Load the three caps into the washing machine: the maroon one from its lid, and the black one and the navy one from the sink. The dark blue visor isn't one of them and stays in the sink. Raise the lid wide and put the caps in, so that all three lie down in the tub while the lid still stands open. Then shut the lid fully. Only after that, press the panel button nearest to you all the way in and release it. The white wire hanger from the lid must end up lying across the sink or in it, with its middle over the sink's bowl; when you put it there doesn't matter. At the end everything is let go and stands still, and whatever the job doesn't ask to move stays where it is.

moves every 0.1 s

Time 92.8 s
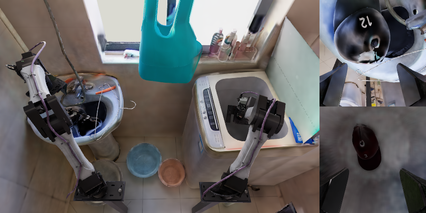C555 R617748395506582557599499490087 L378685387476595518546495589086

L506506517500496498500
L506505515500497498500
L506505515
L506505516500498499500
L506506516
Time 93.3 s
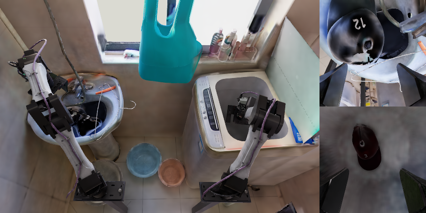C555 R617748395506582557599499490087 L378685391477596517541494591086

L506506513
L505505509
L504505507
L503504507
L503504507
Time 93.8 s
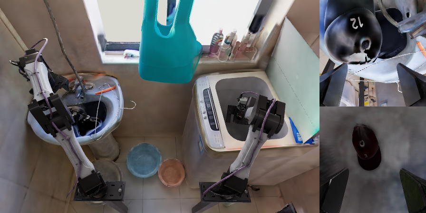C555 R617748395506582557599499490087 L379686393477596517540494591086

L503504507
L502505506
L501503505
L499501503
hold
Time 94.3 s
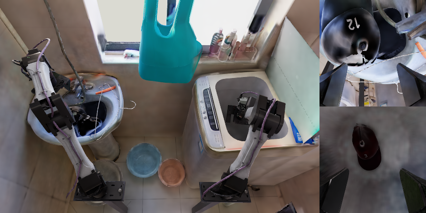C555 R617748395506582557599499490087 L380687395478596516541494591086

hold
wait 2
L499507498495497504500
L498515495490495507500
L498523493486494510500
L498528490483493510500
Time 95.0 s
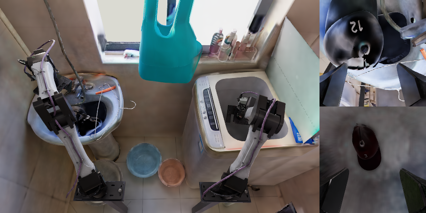C555 R617748395506582557599499490087 L379690395472595510538501592086

L497519490487494508500
L495515489488494508500
L495511488489494508500
L495511489489495508500
L498510490490496506500
